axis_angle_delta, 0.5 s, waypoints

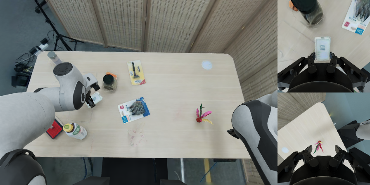R 364 -400 262, 0 0 -100, -88 48 0, 85. L 494 269 75, -3 -2 -100, -75 -66 4, 53. Camera 224 -4 882, 38 0 -92, 4 -100 1

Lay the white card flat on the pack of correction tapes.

right position: 0.0 0.0 0.0; gripper: 8.5
left position: -2.5 -21.2 -1.1; rotation: 0.07 -0.10 -0.99 20.1; gripper: 1.3
